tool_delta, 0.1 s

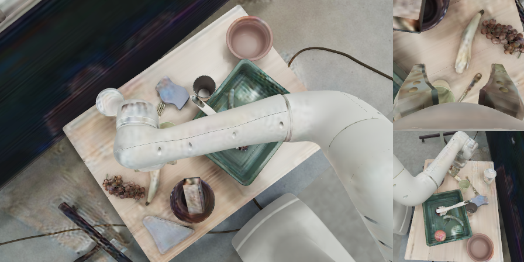R -128 738 -28, -5 96 -26, -98 -10 -19, 93. Camera 888, -1 100 9, 100 1 0

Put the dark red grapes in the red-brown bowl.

R504516500502499491499
